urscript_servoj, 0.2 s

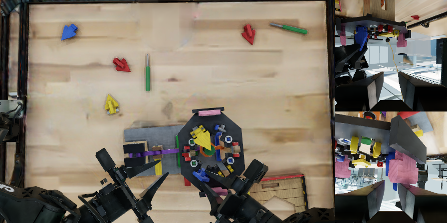R joints 35 98 73 -37 57 51, -104 -64 208, 52 70 -49, -83 56 -9, 20. L joints -31 93 65 -5 -60 -29, -78 33 258, 54 -80 -27, 83 55 1, 25. Camera 3 -4 870, 5 3 -100, 0 -100 -3
servoj([0.6191, 1.7047, 1.2805, -0.6473, 0.9867, 0.8892]) # right
rq_move(192) # right
servoj([-0.5338, 1.6315, 1.1374, -0.0907, -1.0547, -0.5019]) # left
rq_move(176) # left

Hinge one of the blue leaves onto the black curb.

servoj([0.6099, 1.6873, 1.2589, -0.6320, 0.9830, 0.8751]) # right
rq_move(189) # right
rq_move(177) # left
